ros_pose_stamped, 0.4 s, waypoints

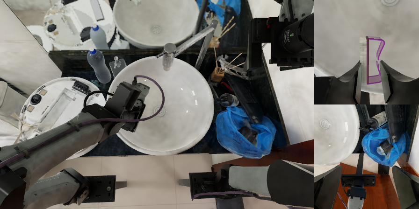R 272 -280 427, 42 -1 -91, 0 -100 1, 87. L 227 73 148, 41 -24 -88, -48 -88 1, 31. Camera 20 0 811, 37 -3 -93, -3 -100 2
right_pose: {position: {x: 0.2724, y: -0.2798, z: 0.4274}, orientation: {x: 0.976, y: -0.001, z: 0.217, w: 0.004}}
right_gripper: {position: 0.0870}
left_pose: {position: {x: 0.2274, y: 0.0734, z: 0.1484}, orientation: {x: 0.939, y: -0.240, z: 0.238, w: 0.066}}
left_gripper: {position: 0.0309}

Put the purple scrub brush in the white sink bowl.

left_pose: {position: {x: 0.2393, y: 0.0153, z: 0.1028}, orientation: {x: 0.942, y: -0.203, z: 0.261, w: 0.056}}
left_gripper: {position: 0.0000}
